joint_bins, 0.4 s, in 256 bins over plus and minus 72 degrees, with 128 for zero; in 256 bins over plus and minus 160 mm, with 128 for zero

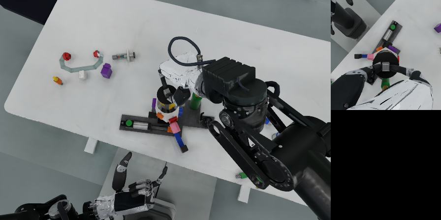R joints 93 -16 5 71 -66 33 -8, 415 54 251, -23 21 -95, 69 72 -1, 12, tips -1 109 195, -2 156 203, -11 117 143, -31 122 144, -48 129 144. L joints 11 22 -26 -105 -64 -20 16, 246 41 166, 98 -6 19, 1 -95 -32, 90, tips 25 76 196, 26 189 207, 31 119 145, 50 121 142, 66 128 140. Camera 241 -21 760, 25 12 -96, 36 -93 -2

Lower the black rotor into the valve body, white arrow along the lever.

126 129 127 128 127 126 128 0 128 128 128 128 128 128 128 128 128 128 128 128 128 128 128 128 128 128 128 128 128 128 255 128 128 128 128 128 128 128 128 128 128 128 128 128 128 128
